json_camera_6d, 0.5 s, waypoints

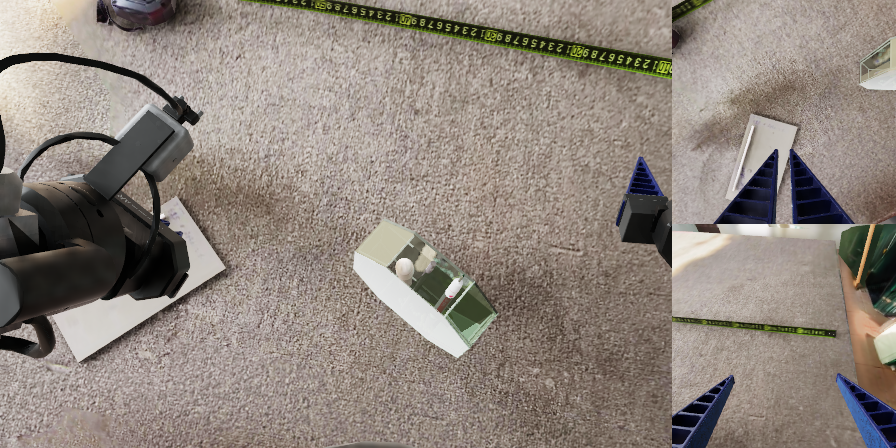R 306 -45 690, 7 -63 77, 100 7 -3, 103. L -147 6 736, 28 -10 96, 79 59 -17, 14. Camera 860, 0 -27 -96
{"right": {"position": [0.306, -0.045, 0.690], "rotation": [0.039, -0.774, -0.632, 0.997, 0.072, -0.027], "gripper": 0.103}, "left": {"position": [-0.147, 0.006, 0.736], "rotation": [0.545, -0.804, -0.239, 0.792, 0.587, -0.170], "gripper": 0.014}}

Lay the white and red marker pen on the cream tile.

{"right": {"position": [0.306, -0.045, 0.690], "rotation": [0.039, -0.774, -0.632, 0.997, 0.072, -0.027], "gripper": 0.103}, "left": {"position": [0.033, 0.025, 0.698], "rotation": [0.536, -0.785, -0.309, 0.781, 0.601, -0.171], "gripper": 0.013}}
